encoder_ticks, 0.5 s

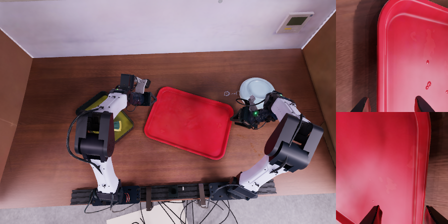R joints -28 111 68 -57 -33 -10, 309 -305 59, 13 55 -82, -31 -77 -56, 30. L joints -9 119 75 -21 34 -3, 439 91 57, 27 -61 -75, -31 -79 53, 35. Camera 29 26 908, 37 -1 -93, -4 -100 0
1725,3309,2822,1396,1667,1933,30,1948,3401,2903,1809,2435,2017,35

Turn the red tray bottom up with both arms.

1728,3356,2787,1474,1669,1928,32,1935,3450,2870,1892,2428,1998,30
